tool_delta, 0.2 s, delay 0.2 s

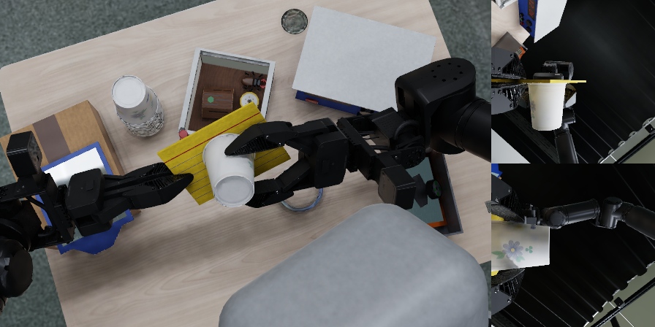R -22 921 136, -93 -26 -24, 2 -72 70, 64. L -85 972 138, 96 -11 25, 11 -69 -72, 4. Camera 1233, 0 99 16, 100 0 0

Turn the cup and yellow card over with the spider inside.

R498498499523501476496 L521497501498480529496
